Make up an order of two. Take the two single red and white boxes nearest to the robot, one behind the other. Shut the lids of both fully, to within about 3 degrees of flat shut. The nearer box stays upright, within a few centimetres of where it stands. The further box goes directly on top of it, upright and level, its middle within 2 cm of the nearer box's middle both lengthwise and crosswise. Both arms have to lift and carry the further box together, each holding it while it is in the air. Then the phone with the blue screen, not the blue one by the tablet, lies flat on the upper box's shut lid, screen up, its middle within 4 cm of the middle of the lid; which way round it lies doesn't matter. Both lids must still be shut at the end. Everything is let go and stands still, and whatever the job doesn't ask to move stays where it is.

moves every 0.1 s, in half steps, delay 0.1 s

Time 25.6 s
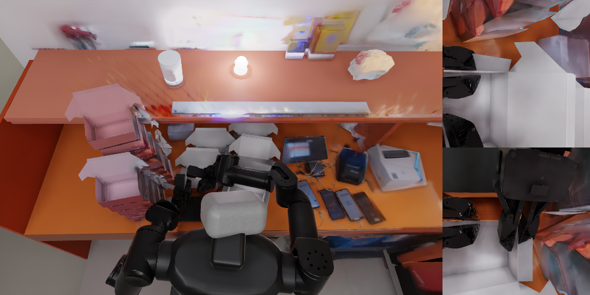C559 R474825385460592506505496600004e562725342 L459824400504559580600499495005e421769272

R497458486500498496500 L493452493504498498500
R493440487504498496500 L489434493506498498500
R491432485504498496500 L487426491508498497500
R491432483504498496500 L487428489506498496500
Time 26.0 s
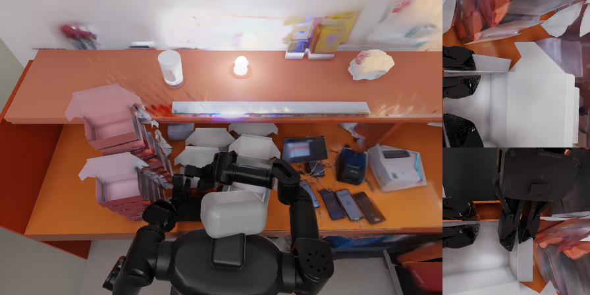C559 R474815382463593507504494600004e563721343 L458814397506558581600497495005e419767269

R485438469e504490504 L482434475504496498500
R481442459e504498500 L477438464
R477450444498496502500 L474446450
R477452438 L471448444502496500500
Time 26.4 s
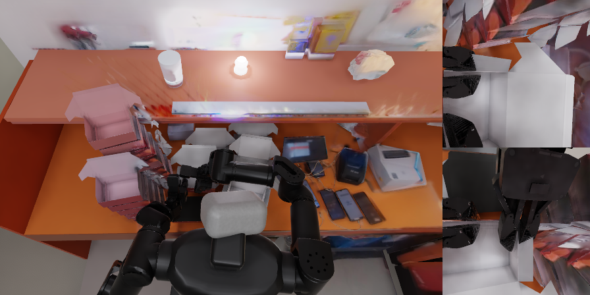C559 R471804375465593508504493600004e563718344 L456803389506557582600495496004e416764262

R480462447498496500500 L476460454
R483474461 L479470466
R490488477 L487486483
R495496488 L492494495
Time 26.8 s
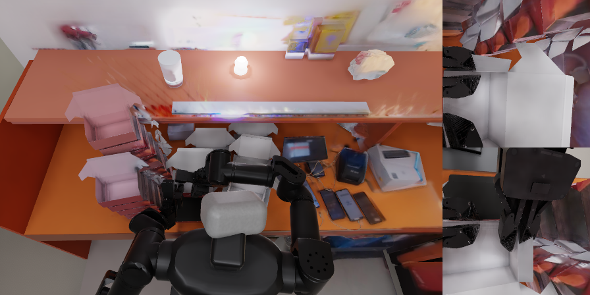C559 R469798368465593507502493600004e563718344 L453797382505557582600495498004e414761255

R500500494 L494498500
R500500496 L494496502
R500500496 L494496502
R500500496 L494496502
R498500496 L494498502
R500500496 L494498502
R500500496 L496498502
R500500496 L496498502
R500500496 L496498502
R500500496 L496498502
R500500496 L496498502
R495504486500498500500 L491502491502498502500
R492508477 L488506481
R494508476 L492508481
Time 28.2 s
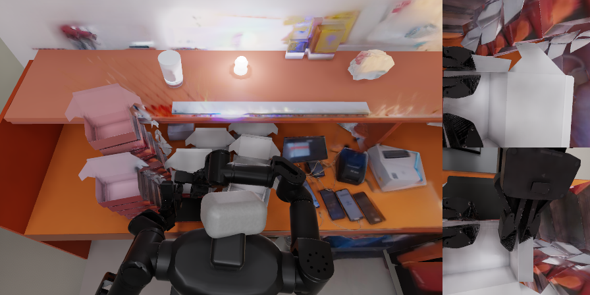C559 R468799366464593508502492600004e563719344 L452797380504556583600495498004e413759252

R494508476 L490508481498498502500
R492510475500498500500e496496502 L488508479
R489512469e496494502 L486512473500496500500
R494508476498496500500 L490508481
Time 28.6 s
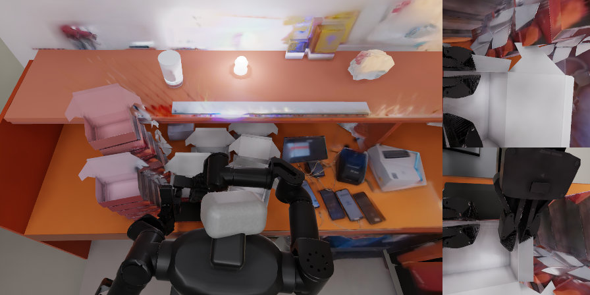C559 R467800362464593508501492600004e562720343 L451799376503556583600495499004e413756247

R494508476 L490508481
R492510473 L488510477
R491512467500496498500 L488512471
R492508475 L488510479
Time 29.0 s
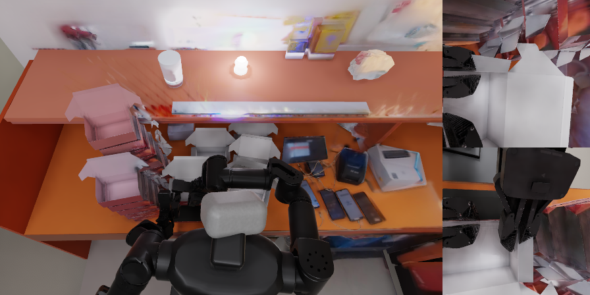C559 R465802358464593507500493600004e561721343 L449801372503556583600495500004e412753243

R492508477 L488508481500498502500
R492510477e496496502 L488510479
R494512472e496492502 L490512477
R496510476 L490510479498498500500
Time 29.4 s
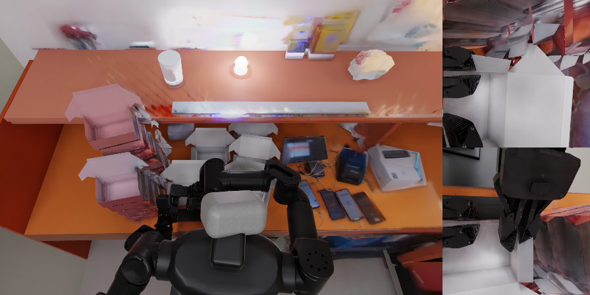C559 R464803354464593507499492600004e560722343 L448802368502556583600496500004e412749239

R497506482 L491506485
R495506484498498500500 L491506487
R495506484 L491506489
R495508482 L491508487
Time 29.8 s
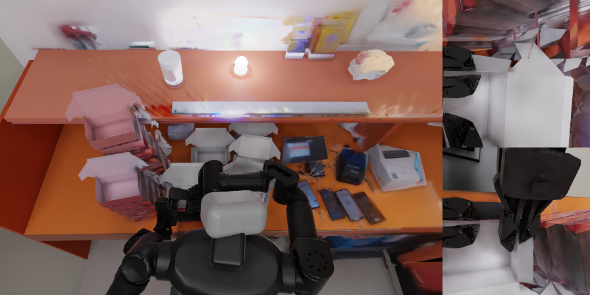C559 R463804351464593506499493600004e559722343 L447803365502556583600495501004e411747236

R495508482 L491508487500498500500
R497506484500498500500e496494502 L493506489
R497506486e498494502 L493506489
R499506486 L495506490
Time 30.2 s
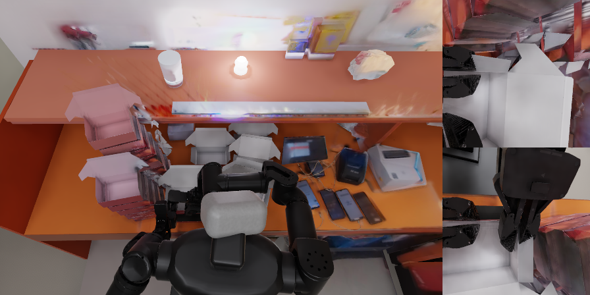C559 R462805349464593506498493600004e559723342 L446804363501556583600495502004e411745234

R499504488 L495506492
R497504490 L494506495
R497506490 L491506493
R497508488 L491508491498496502500
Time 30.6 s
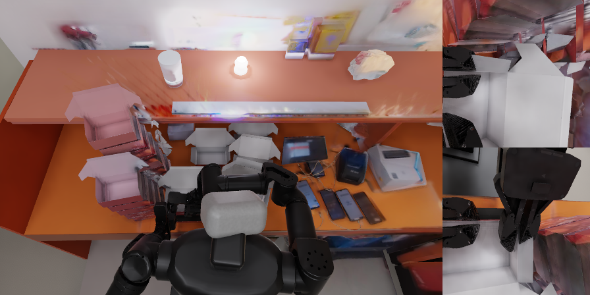C559 R462806348464593506498493600004e558724342 L446805362502556583600495501004e411744233

R497508488 L493508493
R497508488500498498500 L493508493
R495506488 L493508493
R497508490 L494510495
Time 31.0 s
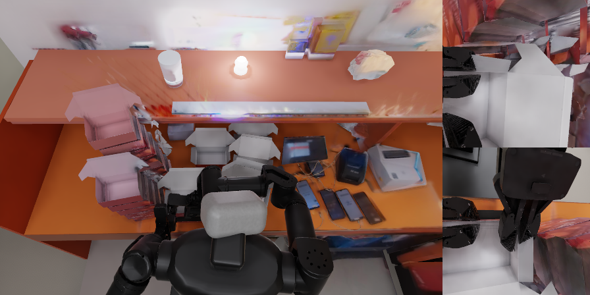C559 R462807347463593506498493600004e558727341 L445806360500556583600496503004e412743232

R497510492496498498500 L494512497
R497508492 L496510498
R498506494 L496506498
R500504494 L498504498
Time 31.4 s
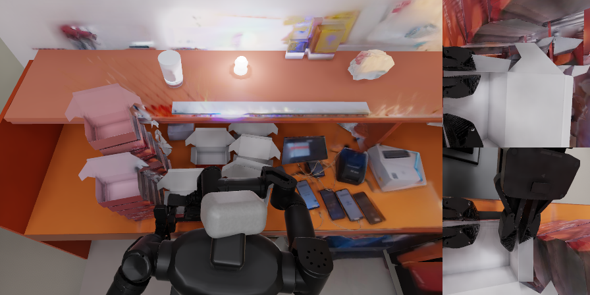C559 R461808346463593505497494600004e558728340 L445807360500556583600496503004e412743232

R500504494 L498504500
R500504494 L498504500
R500504494 L498502498
R500504494 L498502498
R500504494 L498504498
R500504494 L498504498
R500502494498500500521 L498502498
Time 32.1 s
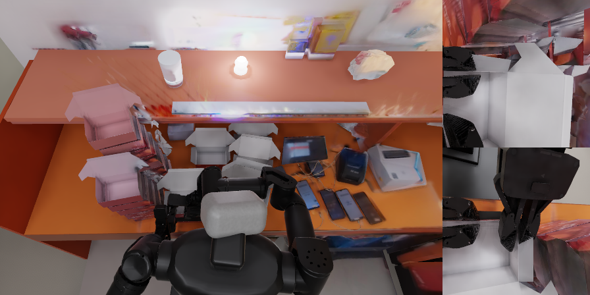C559 R461808346463593505497494600004e558729340 L445807360500556583600496503004e412743232

R500502494498500500521 L498502498
R500502496500500500516 L498504498
R500498504502500500506e499482508 L498504498
R498486506500500506500e519478510 L498504498
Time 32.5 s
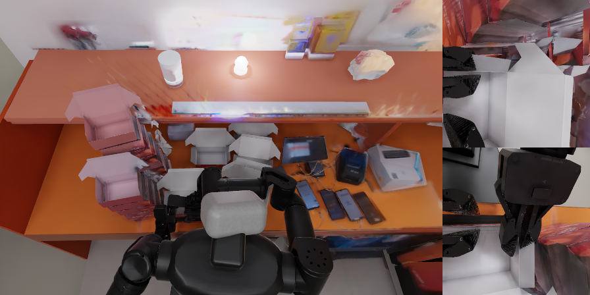C559 R462809344463593503497496600024e560729340 L444807360500556583600496503004e412743232

R499474508499500514500 L498504498
R499456514496500524505 L498504498
R499440518494502531505 L500504496
R506430548498502528516 L500504496
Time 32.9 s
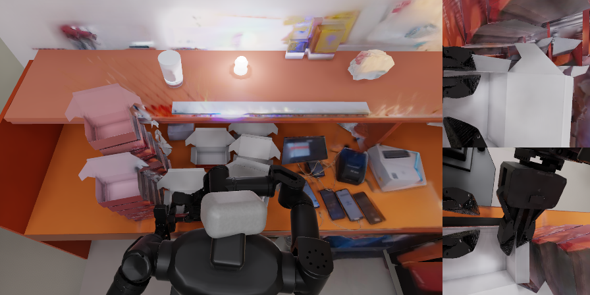C559 R461801344450586498496500600027e569725341 L444807360500556583600496503004e412743232

R510426569500502524514 L500504496
R513422591504502520523 L500504496
R514420597503502518516 L500504496
R514422603505504518523 L500504496
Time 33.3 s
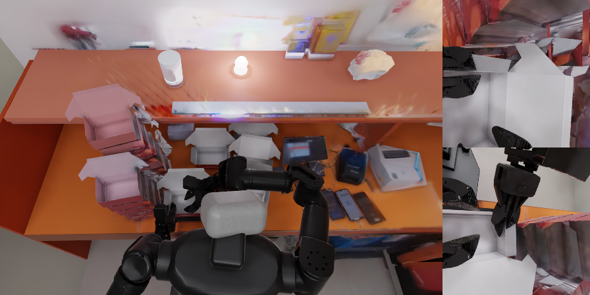C559 R463787356437578495495503600050e580720341 L444807360500556583600496503004e412743232

R514422603505504518516 L500504498
R510426603505504512514
R507430608505504508508
R499442588504504504500
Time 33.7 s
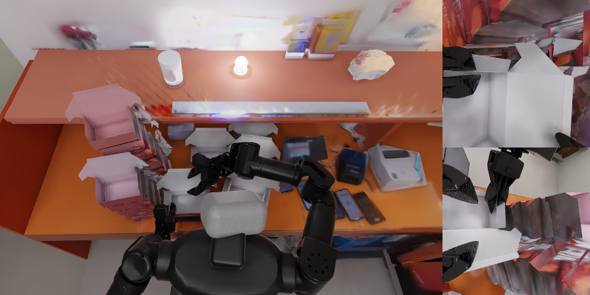C559 R465775372431572496496502600067e584714341 L444807360500556583600496503004e412743232

R498458568504502502500
R497478538
R500490524506502500500
R499496510
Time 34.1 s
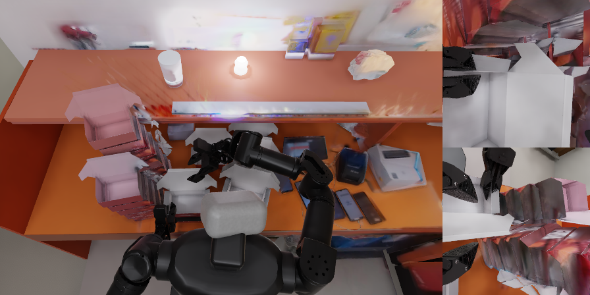C559 R465768382430571496497502600070e581710343 L444807360499556583600496503004e412743232

R499496508
R499496508
R501496510
R501496510
R501498508
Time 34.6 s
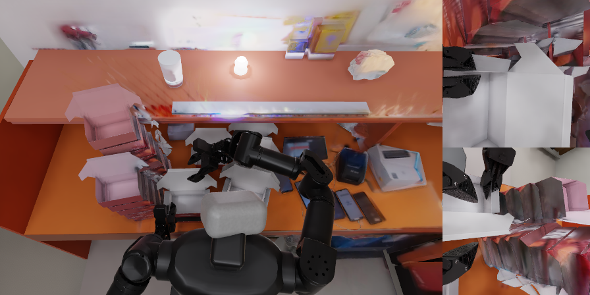C559 R465768382430572497497501600070e581710343 L444807360499556583600496503004e412743232

R500498506
R500498506
R500498506
R500498506
R501498508
R500498506
R500498504
hold
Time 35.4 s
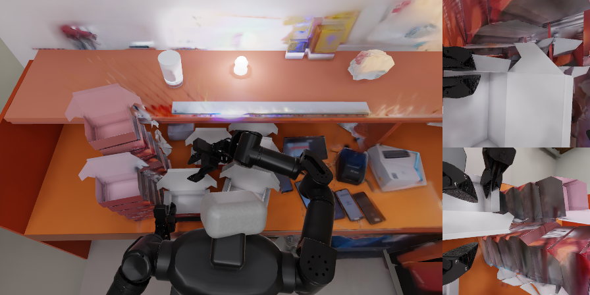C559 R465768382430572498497500600070e581710343 L444807360499556583600496503004e412743232

hold
R497510508
R495520512
R495530510
R495532508
R493530509
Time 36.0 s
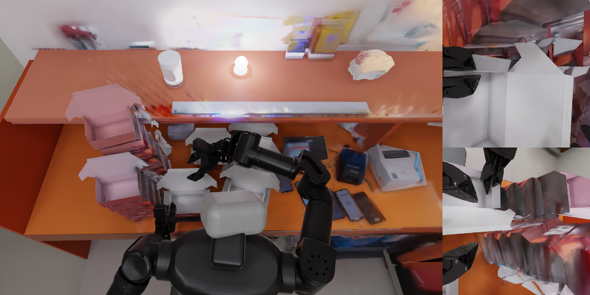C559 R464772385430572499497499600070e580711343 L444807360499556583600496503004e412743232

R494520504
R496522498
R496526496
R496534494
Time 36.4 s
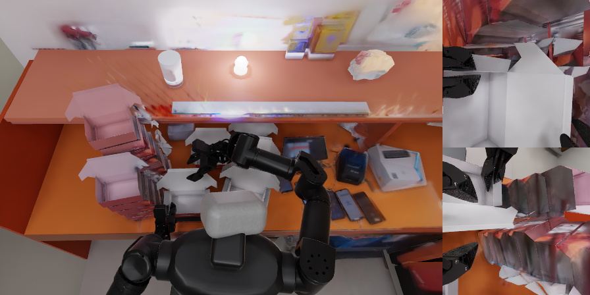C559 R463776386430572498497499600070e578713343 L444807360499556583600496503004e412743232

R496528496
R497524488
R498520480
R500512470
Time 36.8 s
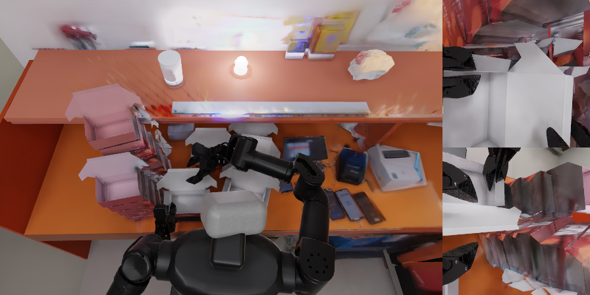C559 R462780384430572498497499600070e578716343 L444807360499556583600496503004e412743232

R504502470
R501496468
R502494470
R501496468
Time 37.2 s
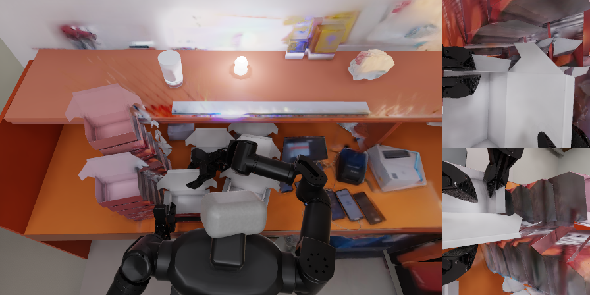C559 R462780378430572499497499600070e581717342 L444807360499556583600496503004e412743232

R502496472
R502496470
R502494470
R501494468
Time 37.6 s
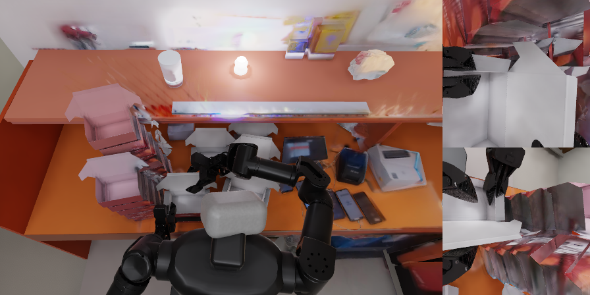C559 R463779372430572498497499600070e583717341 L444807360499556583600496503004e412743232

R502496470
R501496468
R501496468
R501494468
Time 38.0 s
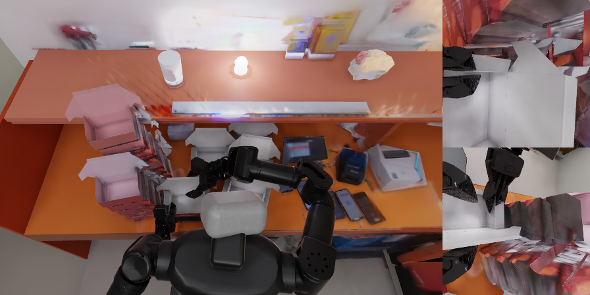C559 R463778366430572498497499600070e585717340 L444807360499556583600496503004e412743232

R502496474
R502500472
R502504470
R501506468
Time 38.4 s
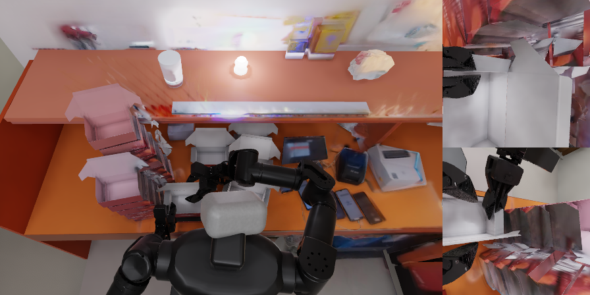C559 R463778361430572499497499600070e586718339 L444807360499556583600496503004e412743232

R501506468
R502506472
R502510472
R502514474
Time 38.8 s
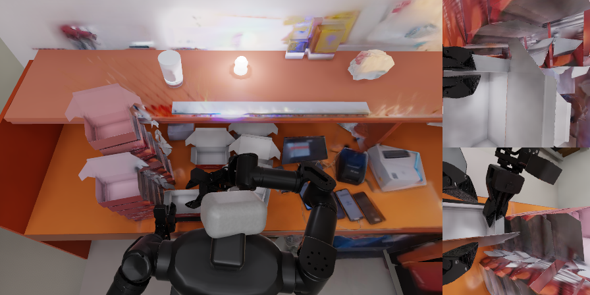C559 R463779356430572499497499600070e587720338 L444807360499556583600496503004e412743232

R504518472
R504520470e505526488
R504520474e505524490
R500516480 L500500498498500498515
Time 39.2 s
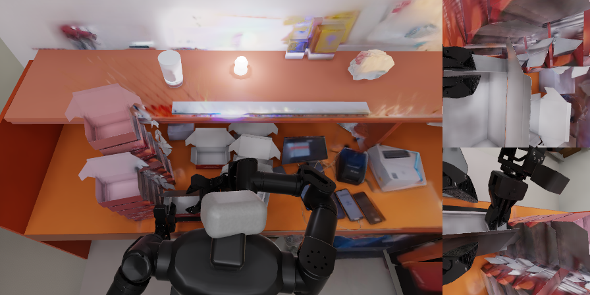C559 R464782351430572498497499600070e588723337 L444807360499556583600496503004e412743232

R501518486 L500500498498500498515
R501522486 L502500498500500500512
R503526486 L502494500502500500505
R503520490 L505486490
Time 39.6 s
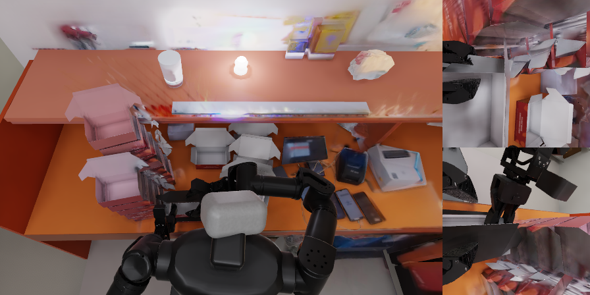C559 R464786348430572498497499600070e589726336 L444808360499557582600496504017e412742231

R503514492 L505480482
R502510496 L504474480502500502500
R502510496 L502474480
R502510496 L506474479
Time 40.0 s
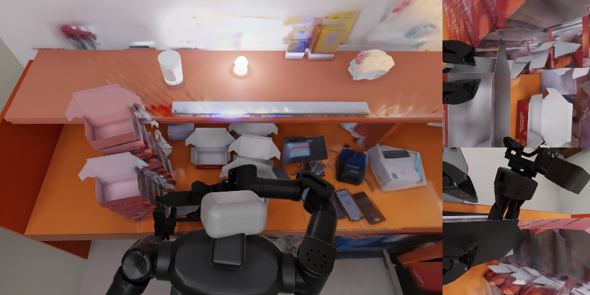C559 R464788347430572498497499600070e589727335 L444805355498557582600498504018e412738228

R500508496 L505482486
R500508496 L503480488
R500510496 L503476484
R502510496 L504472480504500502500
